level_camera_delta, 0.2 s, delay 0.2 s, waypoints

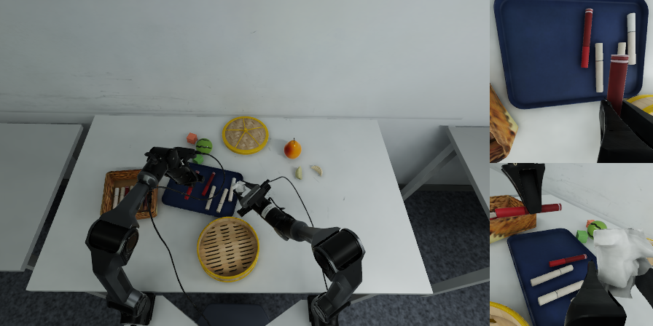R -1 890 466, -65 24 72, 70 -16 69, 43. L -176 884 483, 21 97 14, 95 -17 -27, 13. Camera 1045, 1 84 54, 100 -2 0

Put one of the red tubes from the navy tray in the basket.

R450510500500497501495 L530470460498498497487
